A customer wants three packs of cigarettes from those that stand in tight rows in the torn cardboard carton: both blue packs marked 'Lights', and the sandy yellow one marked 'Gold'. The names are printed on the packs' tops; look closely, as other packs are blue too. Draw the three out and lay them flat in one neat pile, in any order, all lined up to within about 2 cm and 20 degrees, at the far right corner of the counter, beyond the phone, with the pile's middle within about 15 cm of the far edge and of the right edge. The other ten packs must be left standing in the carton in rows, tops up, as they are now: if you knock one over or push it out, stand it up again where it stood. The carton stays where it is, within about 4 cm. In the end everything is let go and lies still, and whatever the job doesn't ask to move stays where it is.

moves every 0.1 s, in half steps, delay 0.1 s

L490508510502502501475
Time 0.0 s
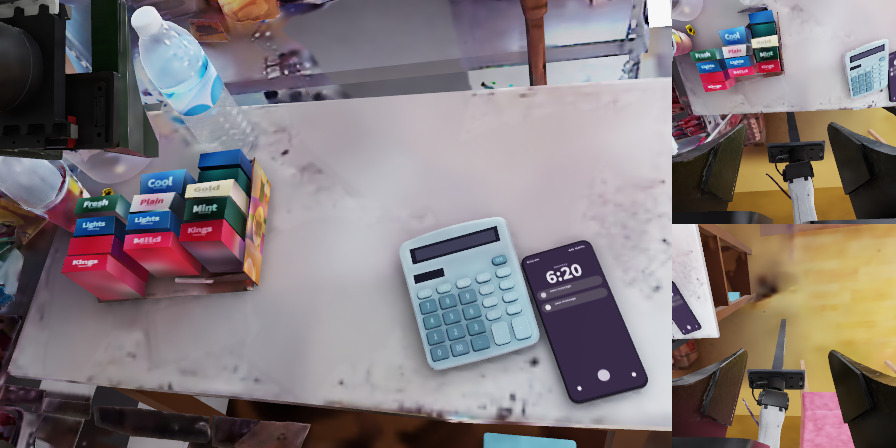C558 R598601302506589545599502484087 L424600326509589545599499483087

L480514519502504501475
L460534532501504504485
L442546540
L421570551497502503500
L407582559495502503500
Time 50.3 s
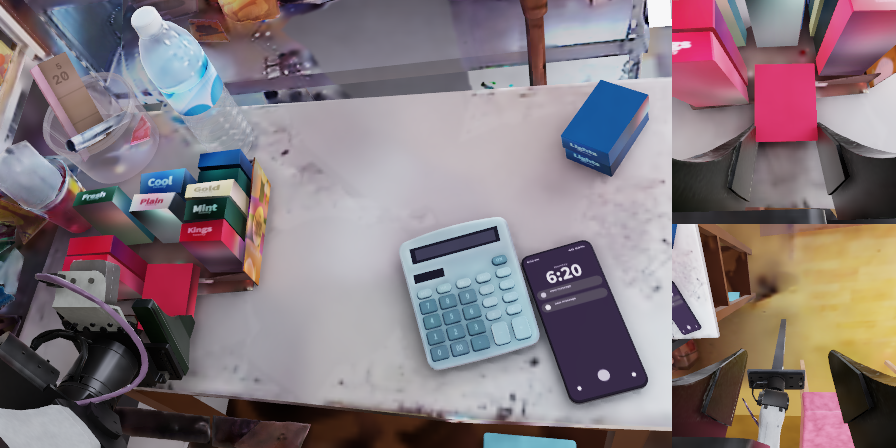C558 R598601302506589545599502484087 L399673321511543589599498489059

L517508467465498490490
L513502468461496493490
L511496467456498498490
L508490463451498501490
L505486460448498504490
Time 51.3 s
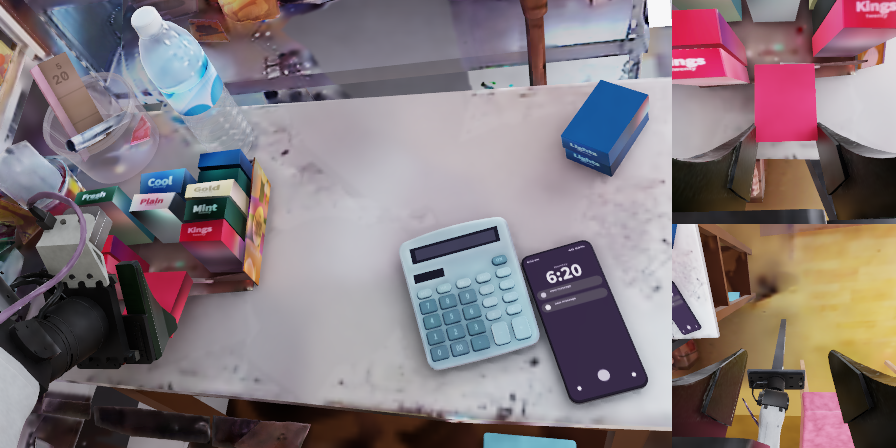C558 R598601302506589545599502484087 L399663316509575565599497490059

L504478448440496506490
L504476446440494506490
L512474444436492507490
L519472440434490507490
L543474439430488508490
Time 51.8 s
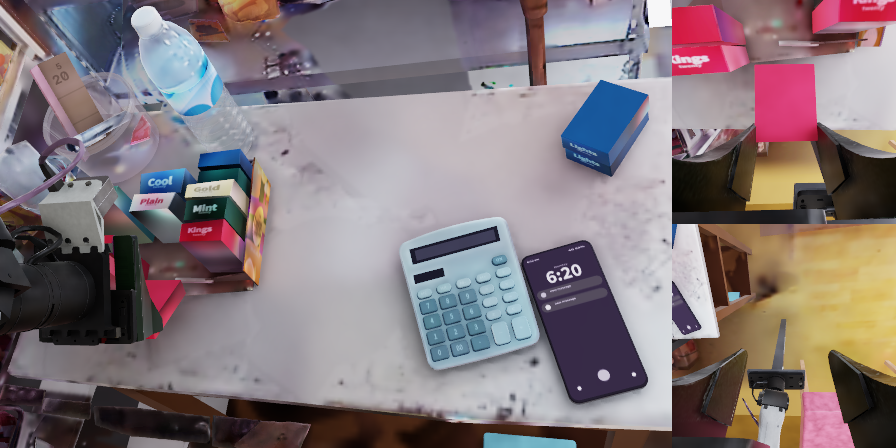C558 R598601302506589545599502484087 L399657313506591542599498489059

L561472437428488510490
L582472438427490511490
L590470438425490513490
L593472441426492515490
L592472444428494517490
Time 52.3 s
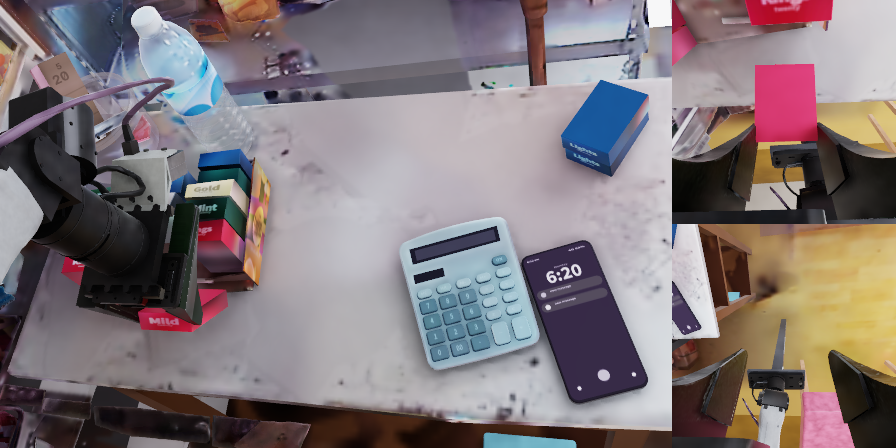C558 R598601302506589545599502484087 L415653311505600508599497485059

L585478452435494519490
L578484457439496520490
L571492463443496519490
L566496466445498519490
L559500470449498520490
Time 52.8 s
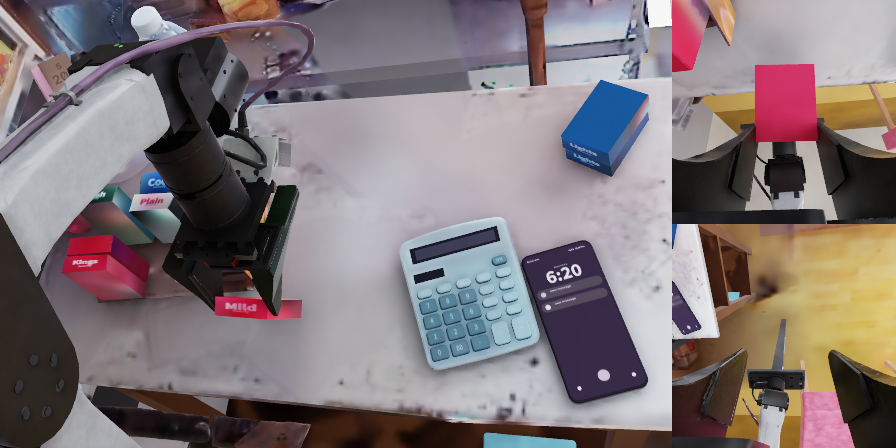C558 R598601302506589545599502484087 L435654312500597478598496482059

L557500470453500517490
L543496472460500515490
L529492473466502514490
L511482469473500515490
L500476463476498514490
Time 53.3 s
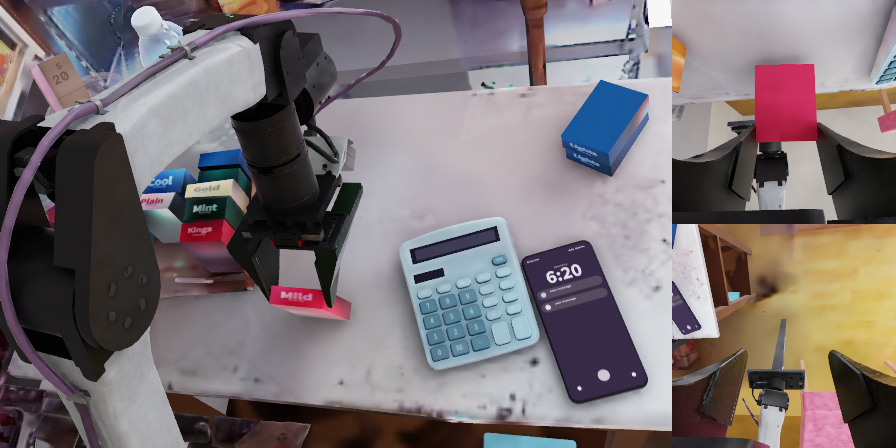C558 R598601302506589545599502484087 L446659314496593464598497479059

L492472459478498513490
L491472459478498513490
L491474459478500513490
L491474459478500511490
L491474463480500511490
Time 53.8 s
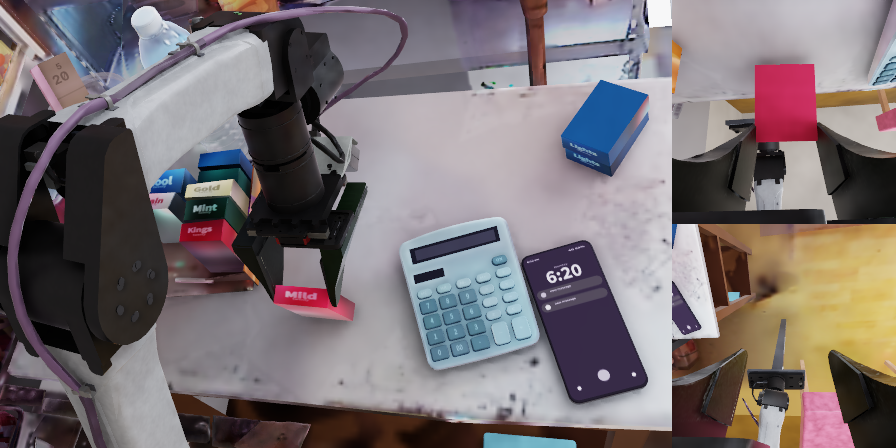C558 R598601302506589545599502484087 L447659314495592462598497480059

L491478469482500510490
L490484476485500508490
L489488480489502507490
L491492488493502504490
L492496494
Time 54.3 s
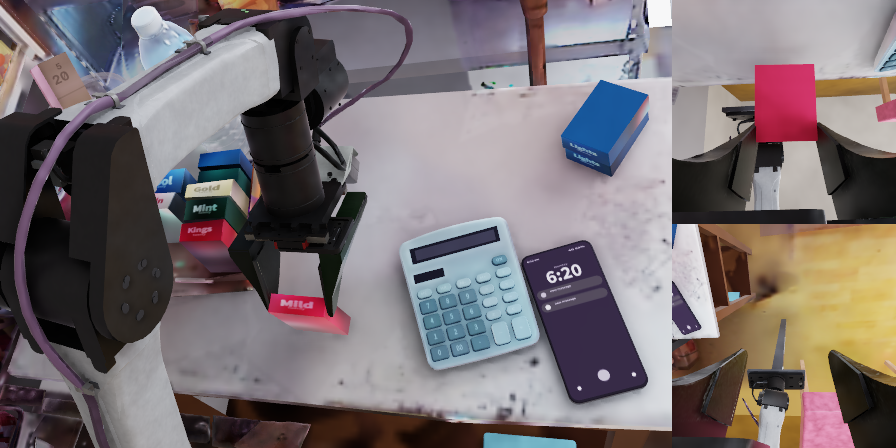C558 R598601302506589545599502484087 L446656310492589455598499481059

L495498497
hold
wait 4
L500508502498500500490
L500514502494498501490
L500522502492498502490
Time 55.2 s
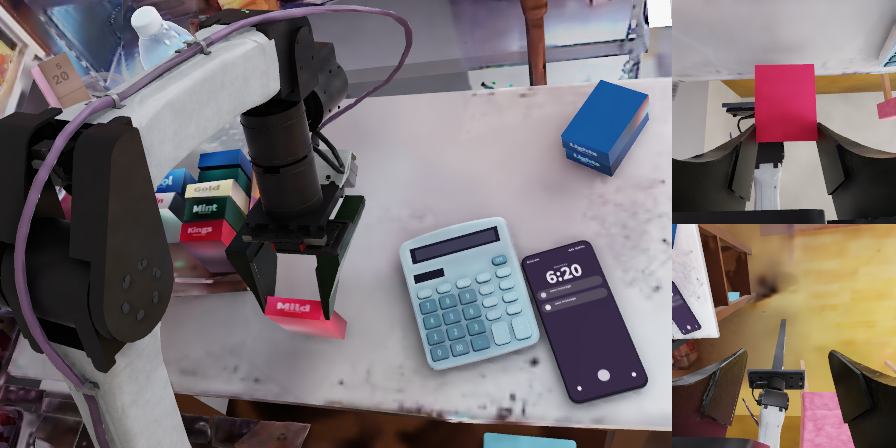C558 R598601302506589545599502484087 L446656309491588453598500481059

L503524503490498502490
L503522505
L504522507
L503518505
L503518505502498500490
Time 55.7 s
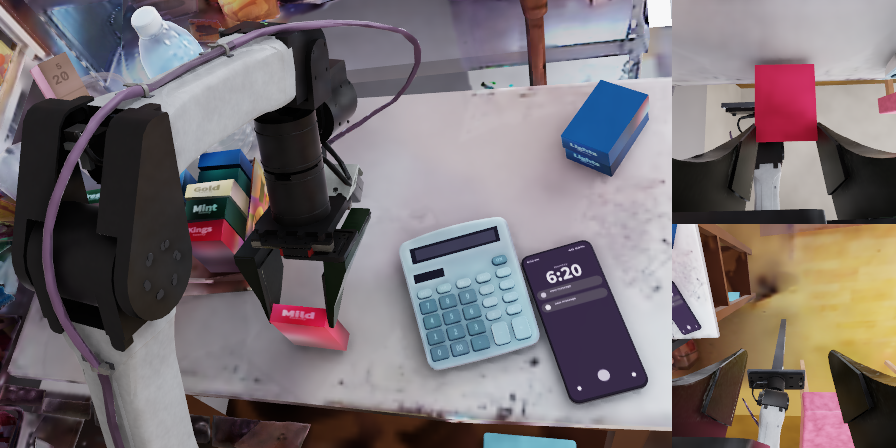C558 R598601302506589545599502484087 L446660309489585448598501481059

L503518505
L503518505
L503514505
L503514505
L503512505
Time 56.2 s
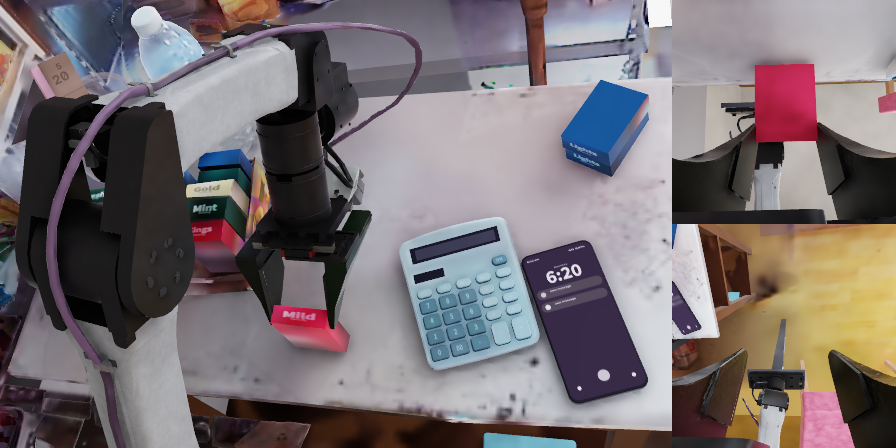C558 R598601302506589545599502484087 L446661309489584447598501481059

L503512505
L502508501
L502506500
L502506500
L500506500
L500506500
L500506500
L500506500
L500506500
L500506500
L500506500
L500506502
L500506502500500500514
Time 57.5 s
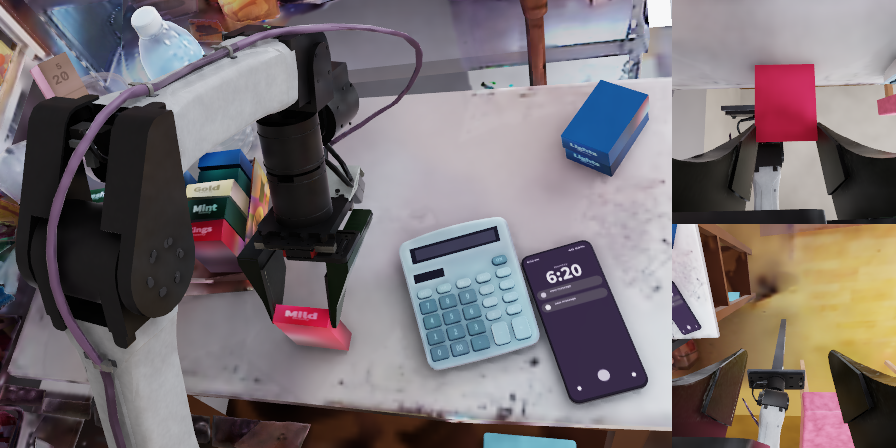C558 R598601302506589545599502484087 L446662309489585448598501481059

L500506502500500500512
L500506502500500500511
hold
L500490500
L500488500
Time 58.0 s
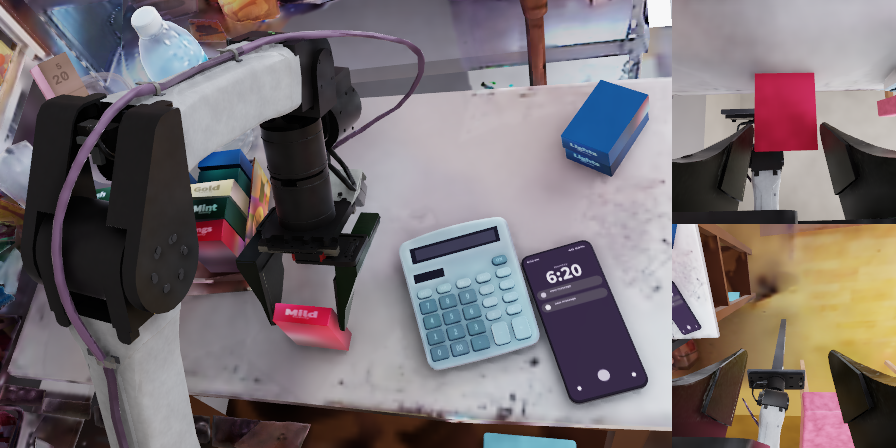C558 R598601302506589545599502484087 L446664309489585448598501481071

L502494508510500498500
L504498516519500495500
L505498519533500492500
L507492521547502489500
L506480525557502489500
L507478531563502488500
L509480531563502488500
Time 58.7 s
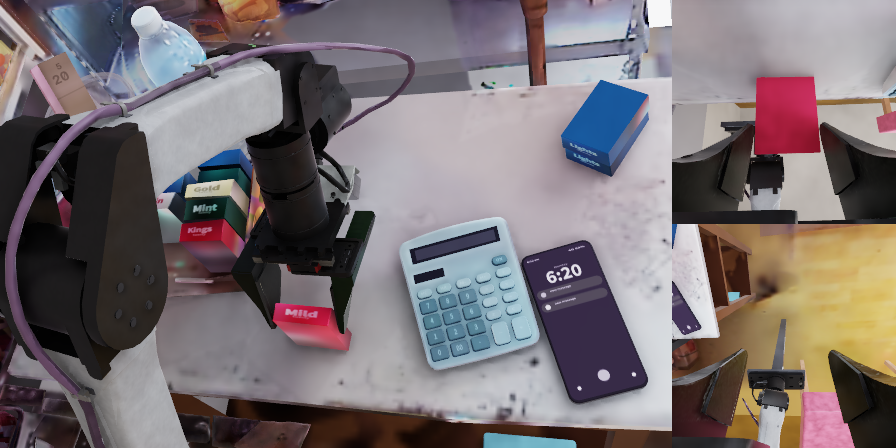C558 R598601302506589545599502484087 L446664309493593463598500482071

L509484529561502488500
L509484531561502488500
L510482535563504488500
L511480537563504488500
L512478536563502488500
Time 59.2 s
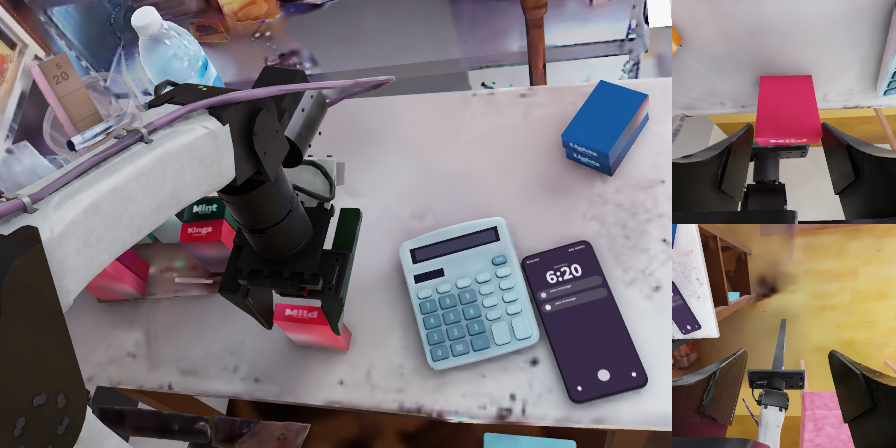C558 R598601302506589545599502484087 L445662309498600492598500480071

L510478533558502486500
L511478528553502488500
L508480525543502490500
L509484521533502492500
L510486524525502494500
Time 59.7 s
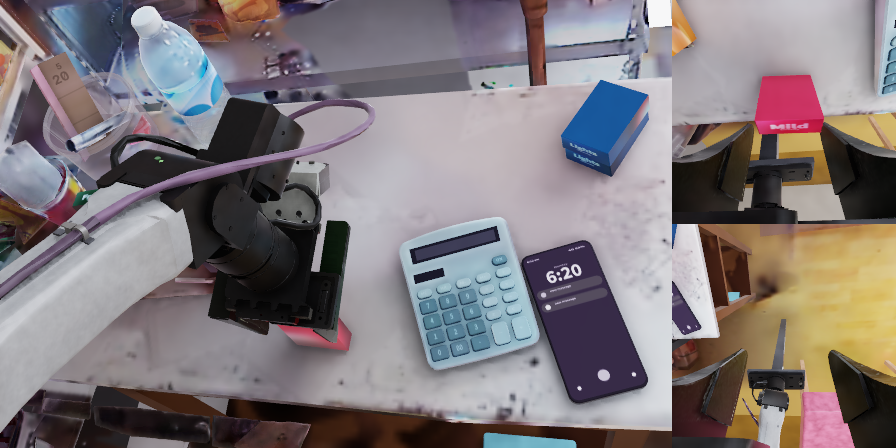C558 R598601302506589545599502484087 L445661307503599514598500479071

L510486526521502495500
L511486528519500495500
L511486528519500494500
L510486526517500494500
L510486526517502494500
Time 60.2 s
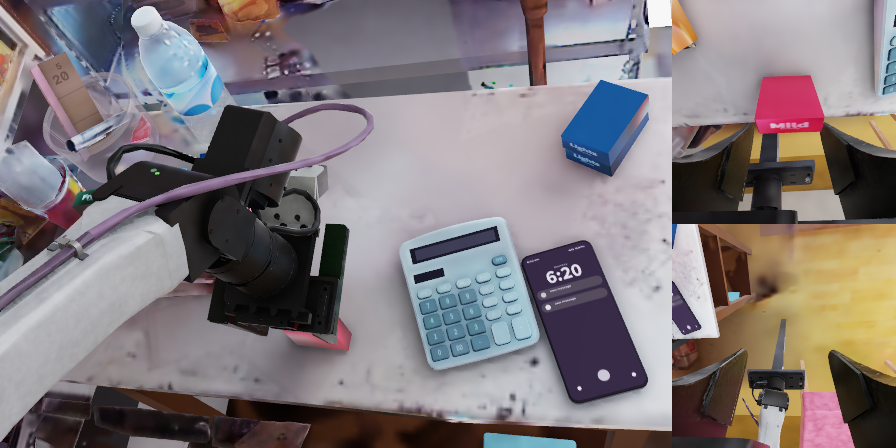C558 R598601302506589545599502484087 L445661307503598517598500479071

L509486522516502496500
L506490517512502497500
L504496509506500499500
L501500504
hold
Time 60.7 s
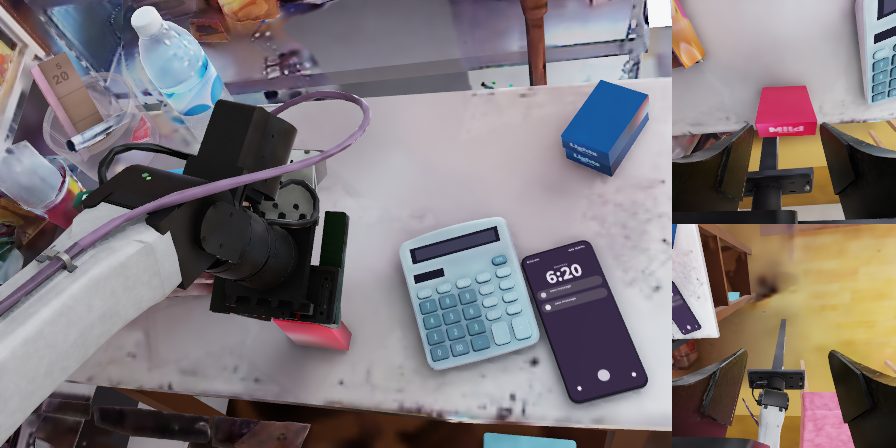C558 R598601302506589545599502484087 L446659310506597524598500479071

hold
hold
L500504498498500500494
L500508498498500500494
L500508498
L500506500
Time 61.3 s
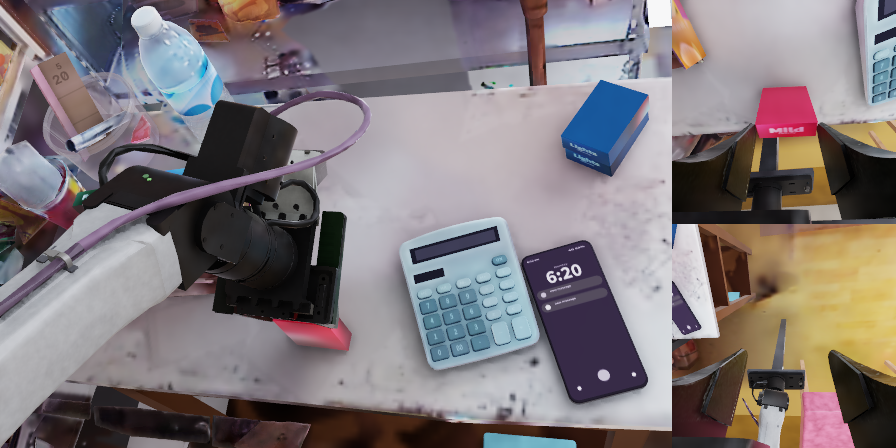C558 R598601302506589545599502484087 L446659310506597524598500479065

hold
hold
hold
L500502500500500500460
L500502500500500500460
L500502500498500500460
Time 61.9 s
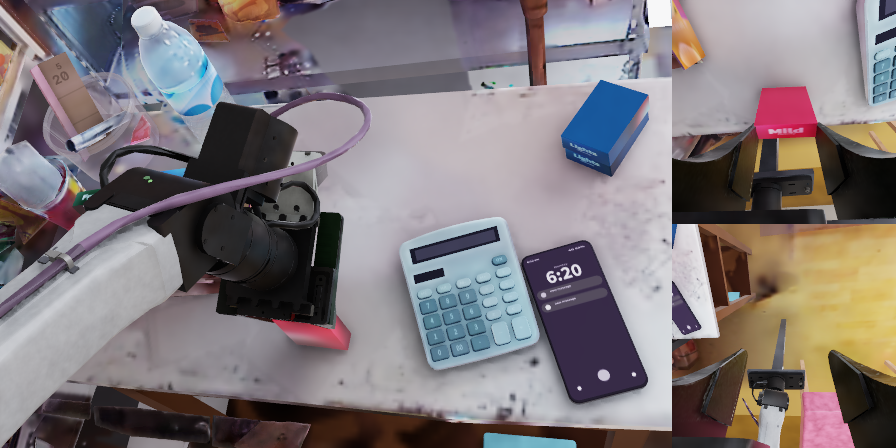C558 R598601302506589545599502484087 L446659310506597525598500479059

L500502500498500500460
L500502500498500500460
L494490491496502501490
L488478484493504504490
L468458487497506503490
L453438490500508500490
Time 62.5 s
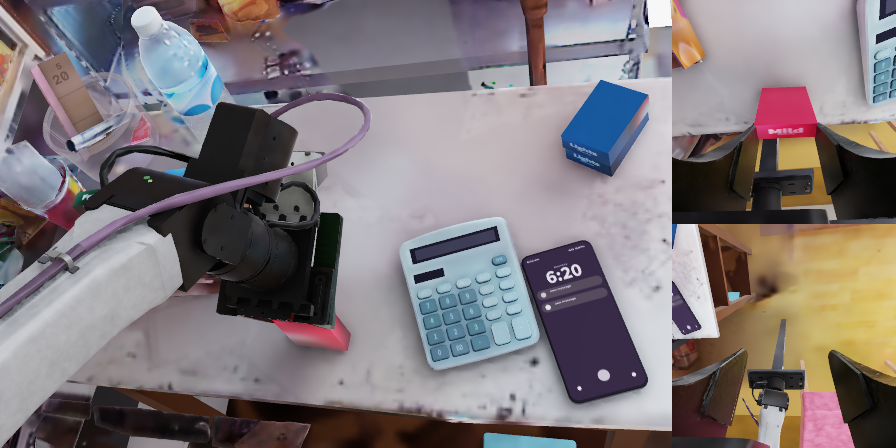C558 R598601302506589545599502484087 L445659310505597524598500478058

L423432505507506496490
L404434512511508495490
L390454513507510496490
L388468514503512497490
L389476515503510495490
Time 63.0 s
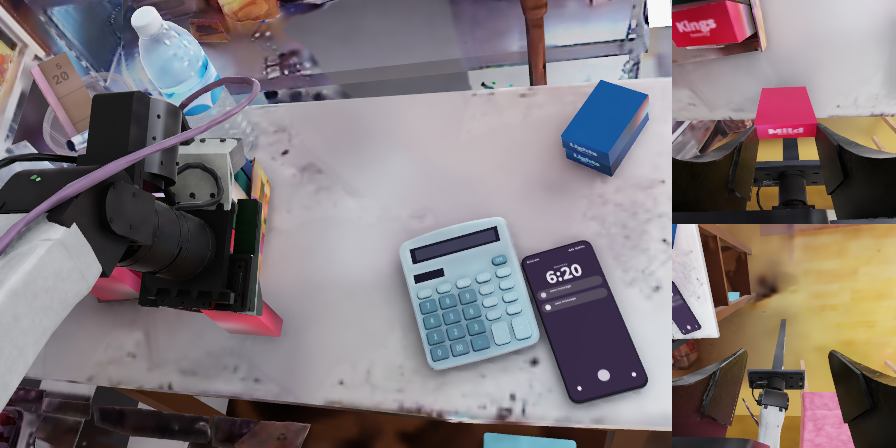C558 R598601302506589545599502484087 L427652313503596528599502484058

L389480517503508495490
L398486528501504496490
L404488537501502496490
L433488557501502494490
L455490570501500494490
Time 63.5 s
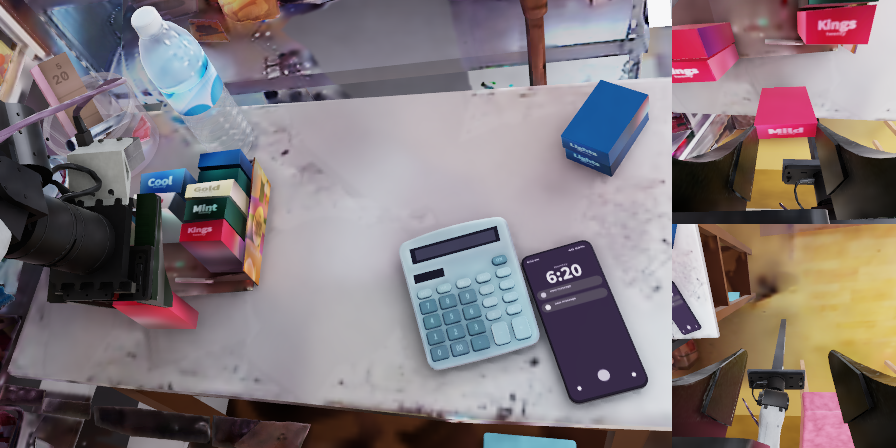C558 R598601302506589545599502484087 L403651317500596527600502492058

L483490576499502494490
L498492572499502494490
L508492568499502494490
L514492569499502494490
L515492556499502494490
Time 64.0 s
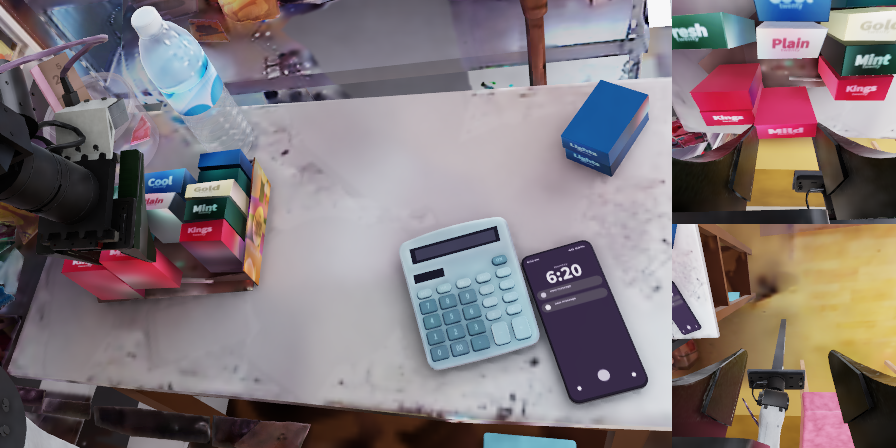C558 R598601302506589545599502484087 L398652331501597525600501492058

L514494542
L512492518
L510490506
L508490500
L508490500
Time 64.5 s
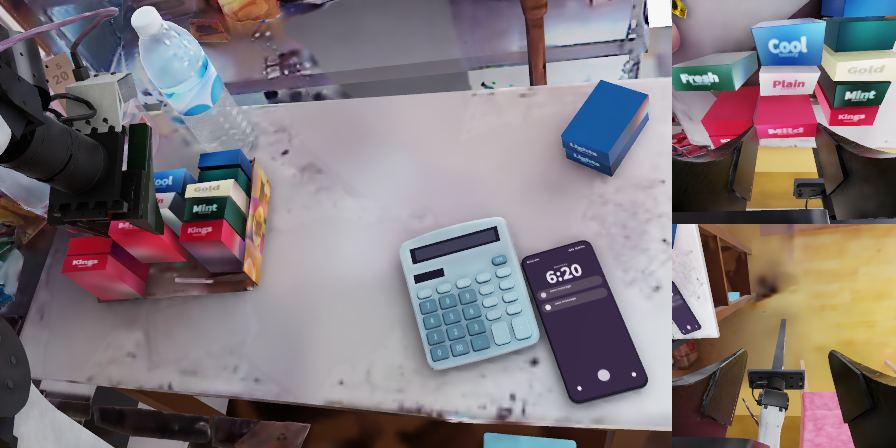C558 R598601302506589545599502484087 L399652338502597526600500491058

L508490500
L508490500
L508492500
L508498498
L507502496
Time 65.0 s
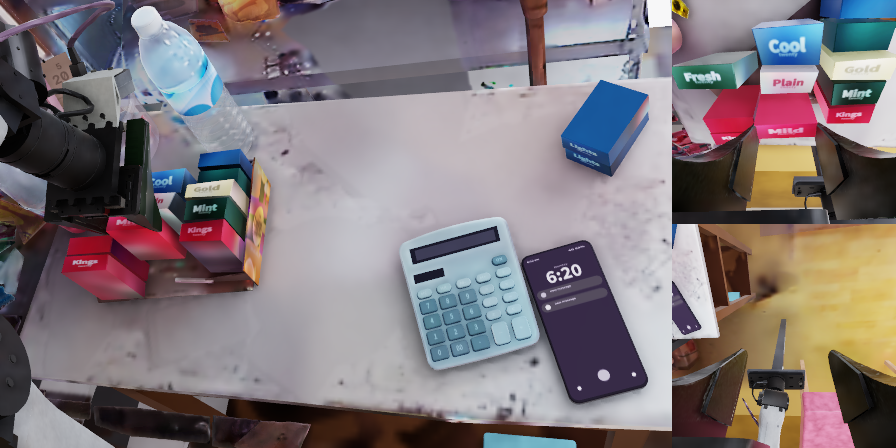C558 R598601302506589545599502484087 L399651338502597525600500491058

L506502499
hold
hold
hold
hold
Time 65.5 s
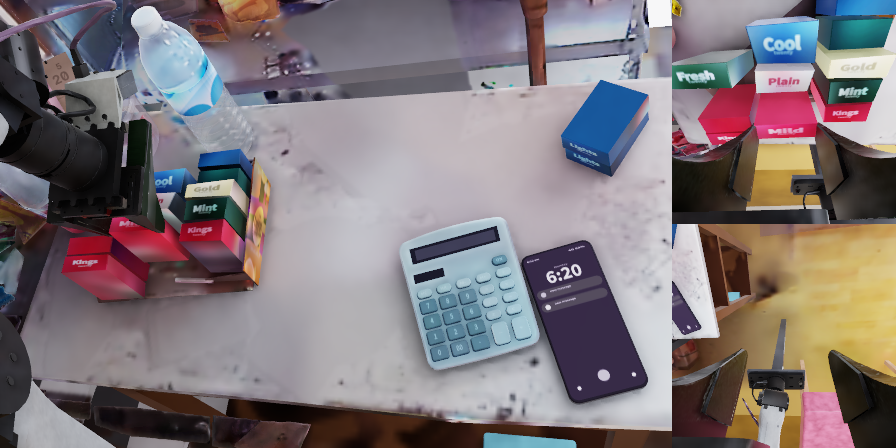C558 R598601302506589545599502484087 L400651338504597524600498491058

hold
L500508500500502502490
L502516500
L504526499
L503536497
L501540496
L498538500
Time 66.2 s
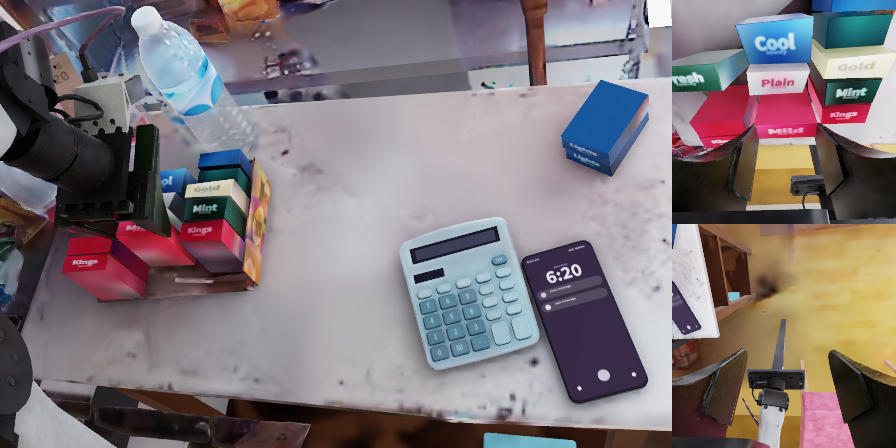C558 R598601302506589545599502484087 L401653337504597523599498490058

L496534501
L496532501
L496524501
L497518503
L495512503
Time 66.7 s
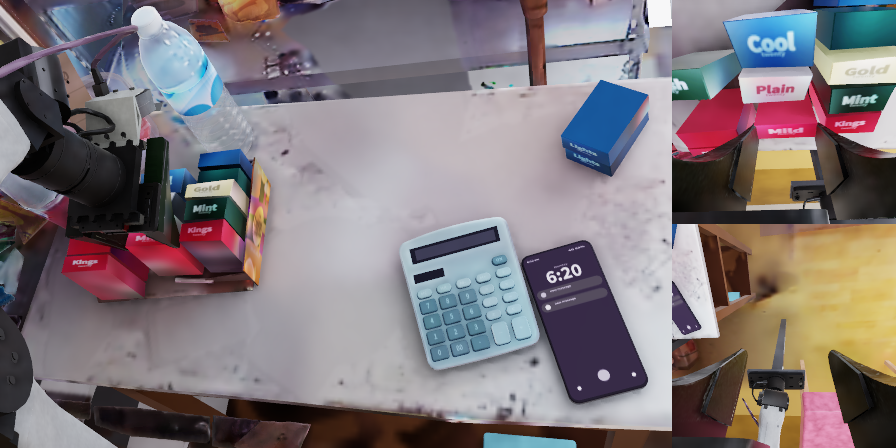C558 R598601302506589545599502484087 L402657337505597523599498490058

L497512503
L496512501
L496512501
L498510499
L496506501
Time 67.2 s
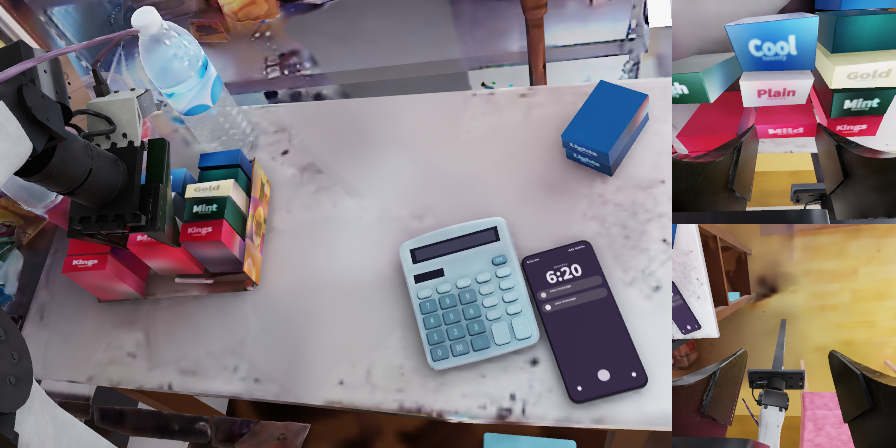C558 R598601302506589545599502484087 L401658337504597524599498490058

L496504501
L496502501
L498502500
L496502501
L496502501
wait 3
L496500501
L494498501
L494500501
L492502502
L494502501
L494502501
L496502501
L496502501
L496502501
L496502501
L496502501
L496502501
L496502501
L496502501
L494502501
L496502501
L496502501
L496502501499500502514
L496502501499500502510
L494500501499500502509
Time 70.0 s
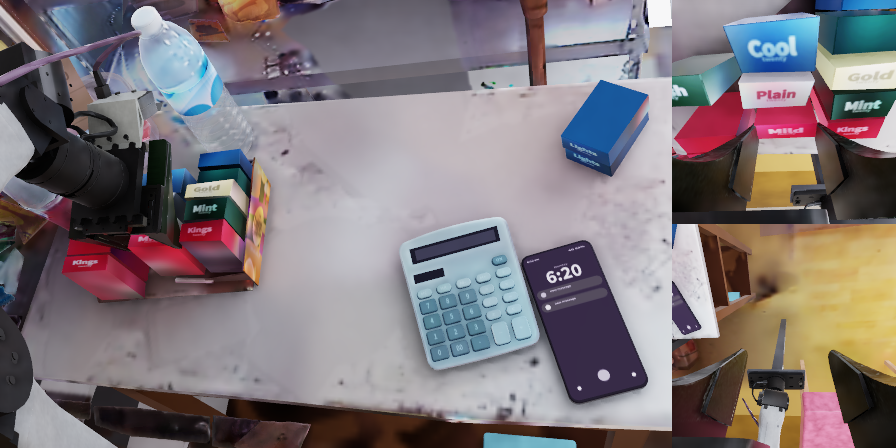C558 R598601302506589545599502484087 L401659337504597524600499490063

L495498497
L499496496
L501494498
L503484493497502497500
L504476489495502497500
L503460495499502496500
L502448501505502497500
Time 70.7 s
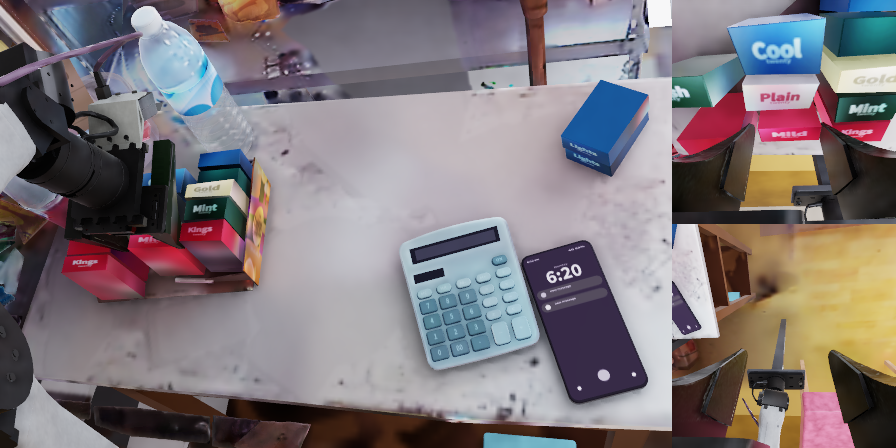C558 R598601302506589545599502484087 L401659337503597523600499490068

L505434513520500497500
L507422521532498497500
L530412540544496496500
L552410558552496494500
L569438566552498492500
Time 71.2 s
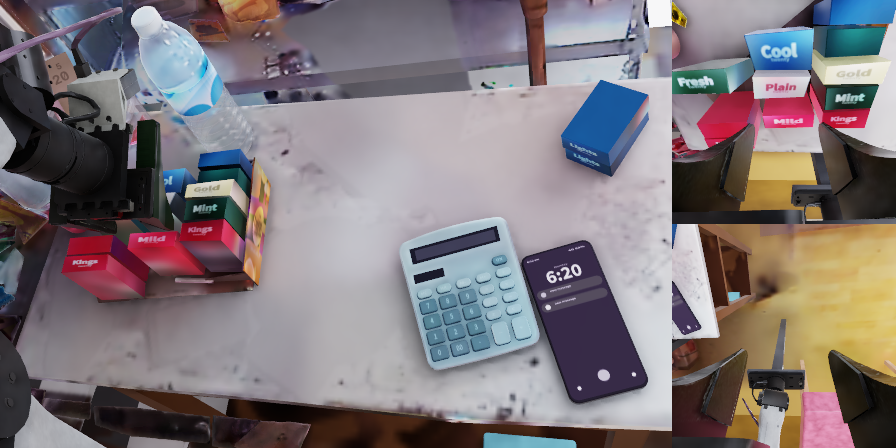C558 R598601302506589545599502484087 L401650340502594534600501491068

L581468567545502492500
L575490557535502492500
L563496549531502493500
L547494536525502494500
L536492522519502495500
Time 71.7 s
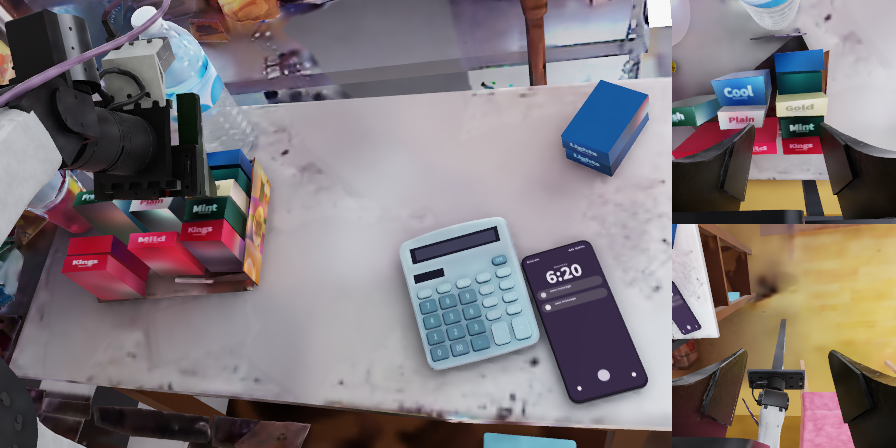C558 R598601302506589545599502484087 L414651348505588548599500489068

L522482517516500496500
L514476515516500496500
L508474515514500497500
L507474513514500497500
L507474511512500497500
